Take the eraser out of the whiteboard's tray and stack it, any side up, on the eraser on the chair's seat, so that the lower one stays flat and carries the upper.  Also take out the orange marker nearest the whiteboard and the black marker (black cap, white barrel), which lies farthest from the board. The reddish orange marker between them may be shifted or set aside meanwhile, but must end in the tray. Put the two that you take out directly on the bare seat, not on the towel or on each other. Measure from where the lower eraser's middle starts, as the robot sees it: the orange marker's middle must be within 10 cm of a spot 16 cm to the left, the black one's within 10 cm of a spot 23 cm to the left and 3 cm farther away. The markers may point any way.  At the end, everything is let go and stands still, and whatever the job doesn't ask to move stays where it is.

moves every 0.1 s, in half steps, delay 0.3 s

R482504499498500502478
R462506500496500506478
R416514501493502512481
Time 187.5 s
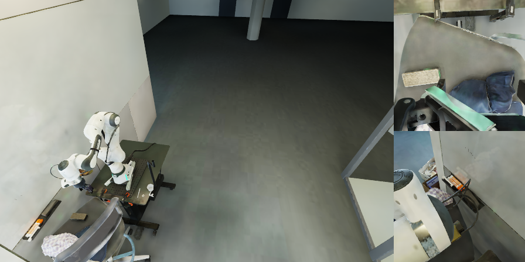C540 R291834458505600508597497476089e315741567

R376520499489502517490
R346528500485500521500
R332532501483500521500
R326532501483498523500
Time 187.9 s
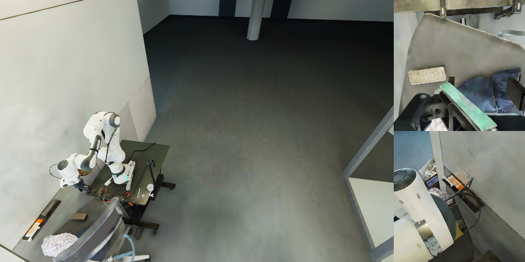C540 R285834458501600506597500474067e315741567

R326532501483498523500
R330538499485498525500
R332544499485498523500
R342558499489498521500
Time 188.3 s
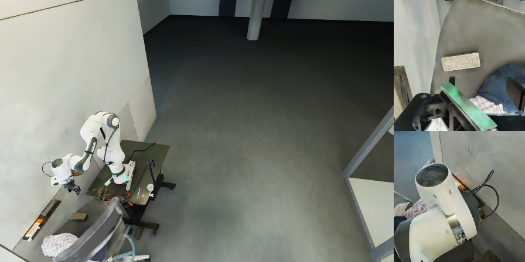C540 R261838458490600498596509472066e315740564

R348568500489498519500
R372572501493496514500
R390570500495496512500
R420556498498496508500
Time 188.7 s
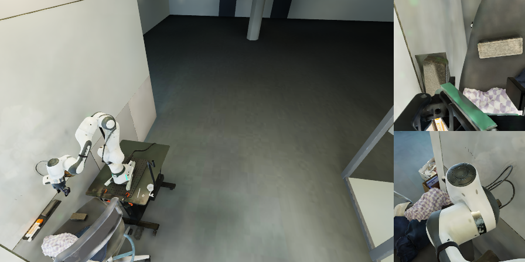C540 R237844459479597490594517470066e312738557

R440538495498496508500
R460518494500496506500
R472504494500496506500
R478496497
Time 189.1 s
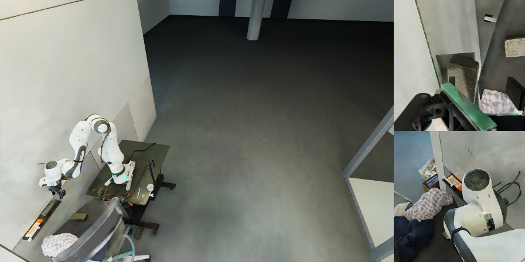C540 R223854459475596488593520469066e306737547

R482492497
R482492499
R484494499
R486496501
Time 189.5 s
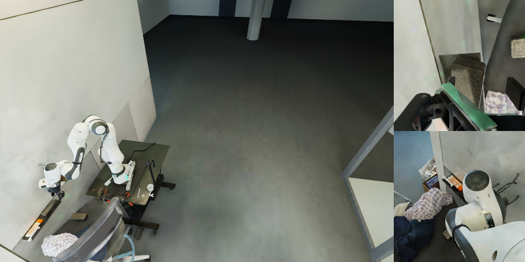C540 R220857459474596488593521469066e304737544

R490498501
R494500500
hold
hold
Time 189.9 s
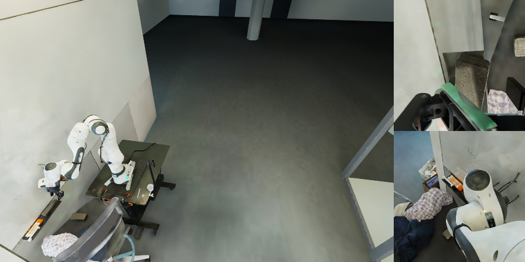C540 R219856459473595488593523470066e303737544

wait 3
R494516496
R488534493498502498500
R479558491
R475576489500504498500
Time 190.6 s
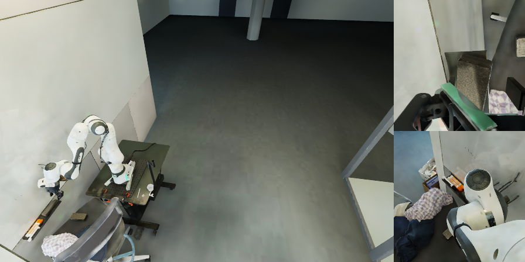C540 R218856459472595487593523471066e303737543

R477578487
R479574487
R485558487
R489544487
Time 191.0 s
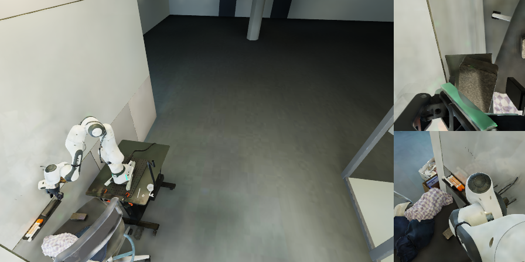C540 R216863458472595487593523470066e299738538

R495526488
R498512492
R502504494498506498500
R504498496496506498500
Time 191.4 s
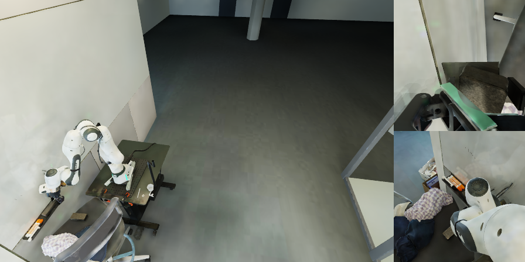C540 R213872457472595488593523471066e294739529

R504498496496506498500
R506498498498506498500
R506500498
R506500498
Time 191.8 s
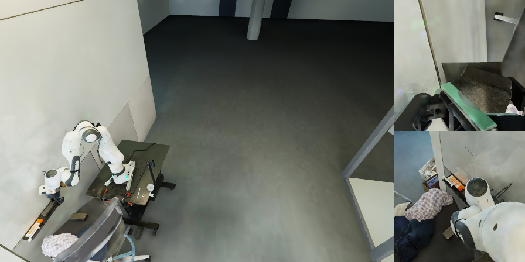C540 R213873456472595488593524471066e293740528

R506500498
R506500498
R506500498
R506500498
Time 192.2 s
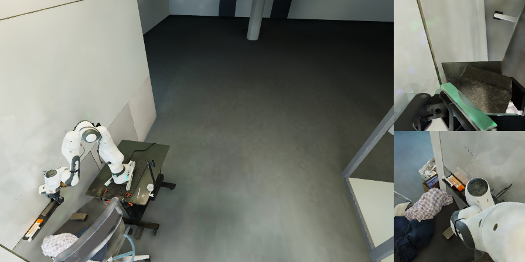C540 R213873456472595488592523469066e293740528

R506500500
R504500500
hold
hold
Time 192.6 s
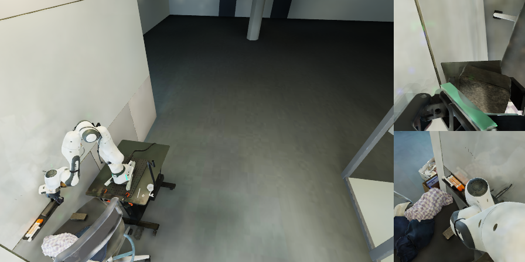C540 R213873456472595487592523468066e293740527

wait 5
R502500502500500500460
R500498502500500500460
R500498502500500500460
R500498502500500500460
